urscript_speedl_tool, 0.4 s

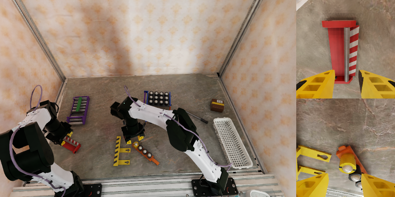R -57 769 341, 6 97 -21, 93 3 37, 42. L -410 772 346, 0 100 1, 43 -1 90, 32. Camera 833, 1 78 62, 100 -2 0

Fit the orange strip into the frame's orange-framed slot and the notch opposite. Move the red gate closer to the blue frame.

speedl(in_tool([-0.119, 0.032, -0.021, 0.00, 0.41, -0.44]), a=5) # right
rq_move(138) # right
speedl(in_tool([0.000, 0.000, 0.000, 0.00, 0.00, 0.00]), a=5) # left
rq_move(168) # left
